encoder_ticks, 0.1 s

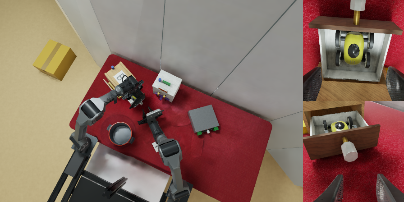R joints 46 131 -50 -4 -54 -2, 348 61 41, 61 70 -37, 75 -66 0, 34. L joints -19 120 -93 6 64 88, 402 174 104, 7 9 -99, -93 37 -3, 71. Camera 99 -110 1290, 24 13 -96, 42 -91 -1
2567,3542,1477,2005,1436,2028,34,1831,3413,995,2114,2781,3051,71

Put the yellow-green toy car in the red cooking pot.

2567,3542,1477,2005,1436,2028,34,1824,3432,977,2126,2787,3073,72
